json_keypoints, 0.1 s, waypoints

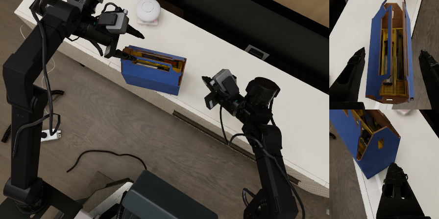R 525 52 180, 31 86 -42, 94 -34 0, 0. L 489 255 236, 28 -80 -52, -95 -32 -2, 64. Camera 277 43 869, 15 9 -98, 51 -86 0
{"right": {"points": [488.2, -50.5, 230.2, 515.5, 55.5, 180.0, 534.3, 48.7, 180.1]}, "left": {"points": [454.9, 351.5, 299.0, 449.1, 241.6, 235.4, 528.8, 268.3, 237.5]}}

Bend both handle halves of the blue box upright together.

{"right": {"points": [489.6, -51.5, 233.2, 516.9, 54.6, 183.0, 535.7, 47.8, 182.9]}, "left": {"points": [454.2, 349.8, 299.3, 449.0, 239.9, 235.3, 529.2, 267.4, 237.8]}}
